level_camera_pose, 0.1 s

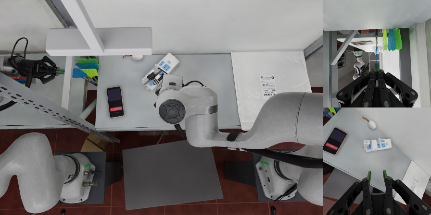R 30 867 283, 0 90 44, 76 -29 59, 45. L -452 935 406, 92 39 4, -3 -2 100, 3. Camera 1364, 0 97 25, 100 0 0
R508717321500590544576471559045 L387734351592539504497498600003

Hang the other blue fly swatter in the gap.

R507716321497590544576473559045 L394744354580560501499500600000
